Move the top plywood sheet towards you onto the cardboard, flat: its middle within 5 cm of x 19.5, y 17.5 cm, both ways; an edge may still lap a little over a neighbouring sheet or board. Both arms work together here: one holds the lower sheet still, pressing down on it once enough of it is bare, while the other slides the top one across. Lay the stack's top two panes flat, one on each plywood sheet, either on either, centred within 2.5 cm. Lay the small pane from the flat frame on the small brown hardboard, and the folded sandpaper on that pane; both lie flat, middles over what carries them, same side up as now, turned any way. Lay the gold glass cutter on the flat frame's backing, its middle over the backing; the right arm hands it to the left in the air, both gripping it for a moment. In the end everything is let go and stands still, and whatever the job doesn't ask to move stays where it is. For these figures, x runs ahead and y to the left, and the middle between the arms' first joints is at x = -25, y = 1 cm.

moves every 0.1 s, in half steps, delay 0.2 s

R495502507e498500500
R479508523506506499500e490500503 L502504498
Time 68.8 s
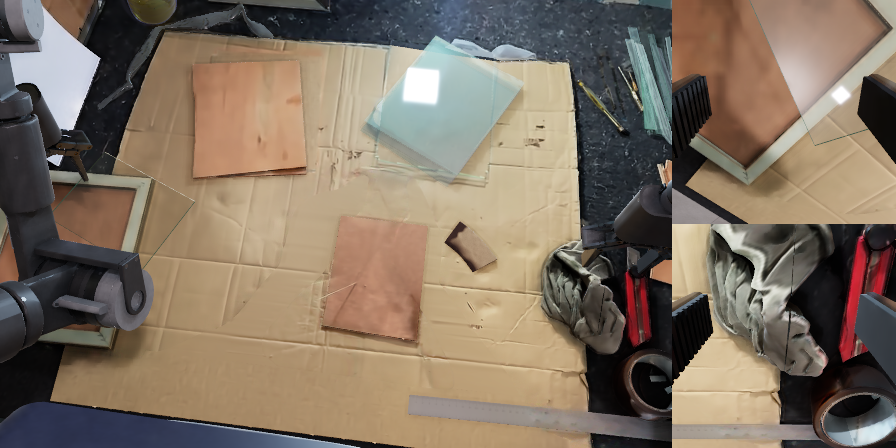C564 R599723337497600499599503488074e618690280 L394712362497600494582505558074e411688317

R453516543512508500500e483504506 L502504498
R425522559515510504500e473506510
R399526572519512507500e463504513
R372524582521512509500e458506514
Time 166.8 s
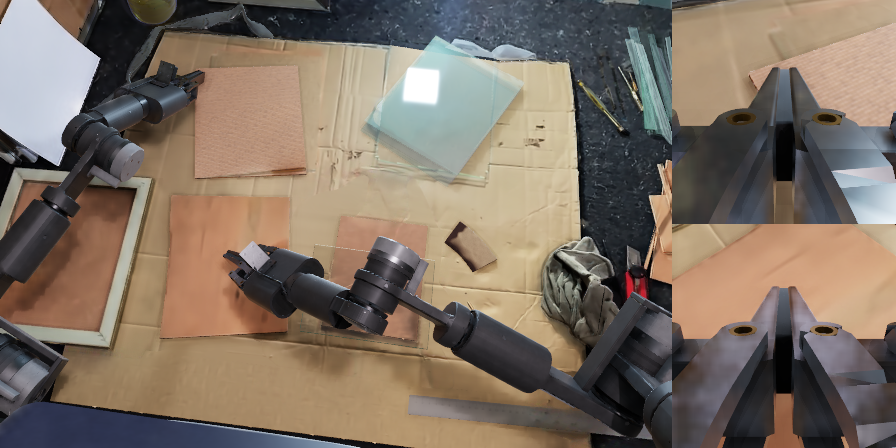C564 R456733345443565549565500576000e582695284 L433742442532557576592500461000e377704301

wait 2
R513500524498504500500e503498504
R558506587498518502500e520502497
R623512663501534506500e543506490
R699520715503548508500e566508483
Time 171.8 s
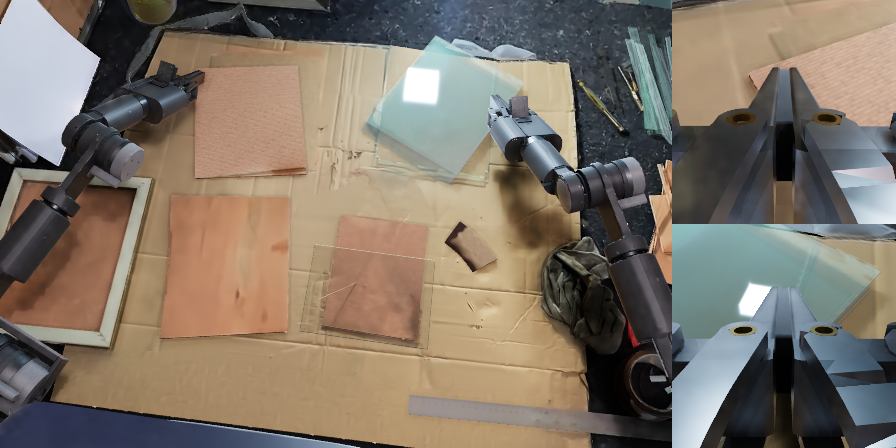C564 R570740427491552585599500511000e608695278 L433742442532557576592500461000e377704301

R486502498
R479502495500496500500
R473502494
R473502494500496500500
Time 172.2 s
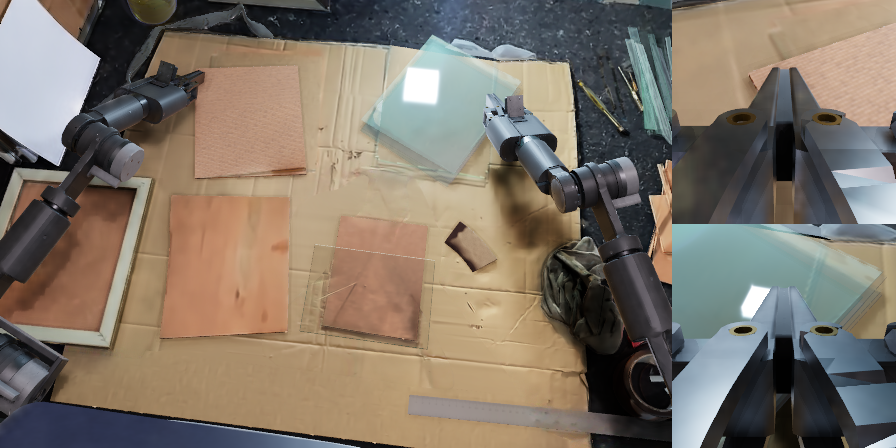C564 R567740427490552585599500512000e606696278 L433742442532557576592500461000e377704301

R471502492
R473502492498496500500
R477502495
R477500495500496500500
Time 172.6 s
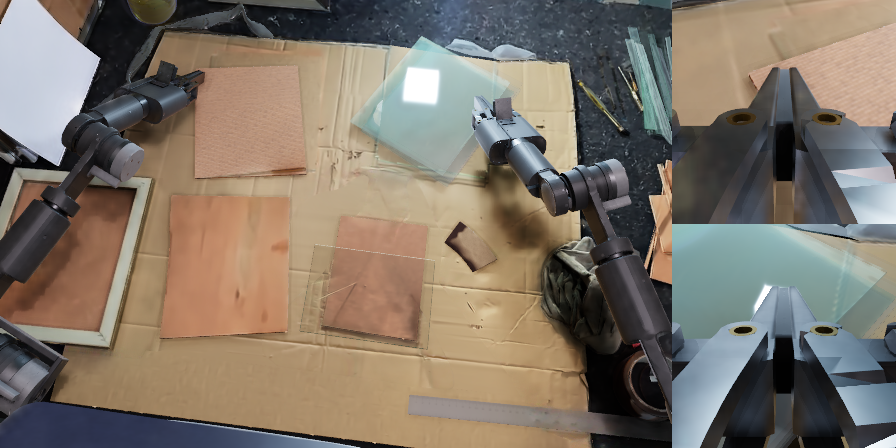C564 R562740426488552585599500515000e605696278 L433742442532557576592500461000e377704301

R473502494
R473502494500496500500
R477502493
R477502493500496500500
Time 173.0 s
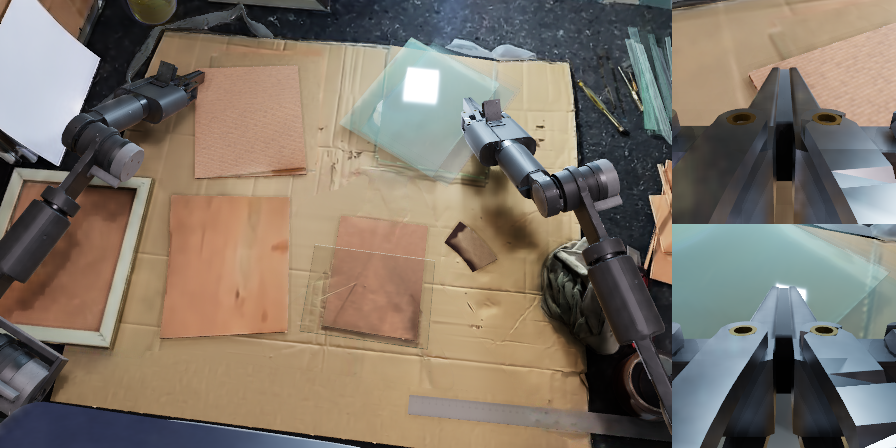C564 R557740425485552584599500517000e604697278 L433742442532557576592500461000e377704301

R471502494
R473502494500496500500
R475502493
R477502495500496500500
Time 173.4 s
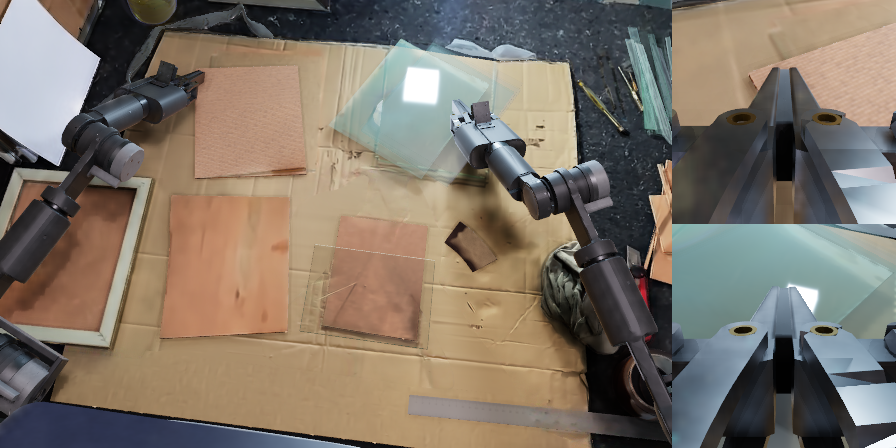C564 R552740424484552584598500519000e602697278 L433742442532557576592500461000e377704301

R473502494
R473500494500496500500
R475500495
R477502495498496498500
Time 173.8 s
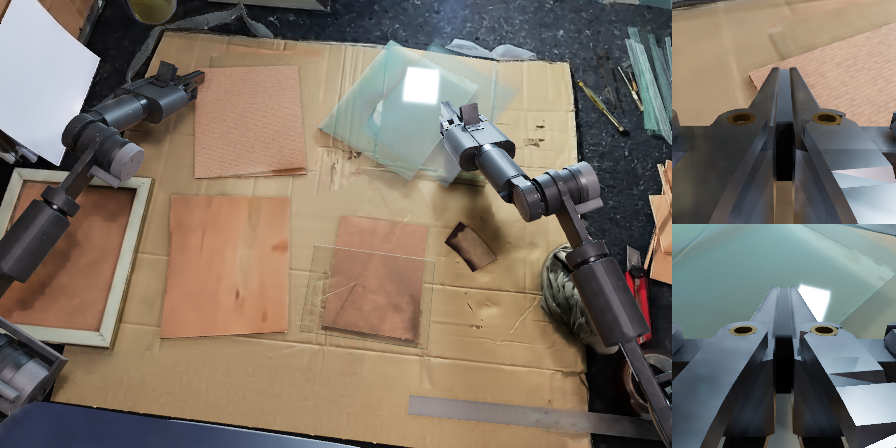C564 R546740422481551584597500522000e600697279 L433742442532557576592500461000e377704301

R473502494498496500500
R473500494500496500500
R477502495
R477502495500496500500
